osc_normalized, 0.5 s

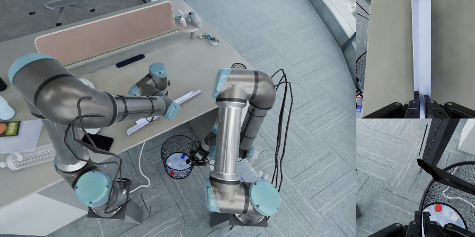R 269 -87 484, -34 38 -86, 61 78 11, 8. L 467 111 781, 0 -1 -100, 80 60 0, 9. Camera -154 11 1708, 53 1 -85, 5 -100 2

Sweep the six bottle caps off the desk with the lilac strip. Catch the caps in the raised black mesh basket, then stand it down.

[-0.299, 0.186, -0.684, 0.000, 0.000, 0.000, 1.00, -0.003, 0.001, 0.003, 0.001, 0.000, 0.003, 1.00]
